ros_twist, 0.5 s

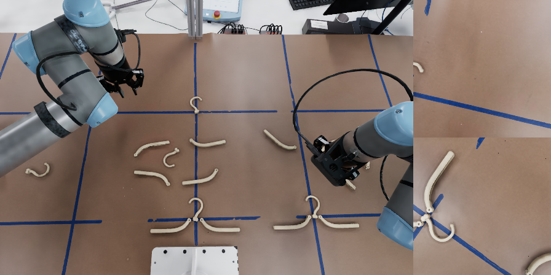R 341 -382 150, 0 0 -100, 82 57 0, 32. L 601 207 149, -1 1 -100, 21 -98 -1, 39. Camera 190 -22 798, 36 -3 -93, -3 -100 2

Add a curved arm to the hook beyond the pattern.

right_twist: {linear: {x: 0.036, y: 0.022, z: -0.033}, angular: {x: 0.00, y: -0.01, z: 0.38}}
right_gripper: {position: 0.032}
left_twist: {linear: {x: 0.001, y: 0.049, z: -0.032}, angular: {x: 0.00, y: -0.01, z: 0.02}}
left_gripper: {position: 0.039}
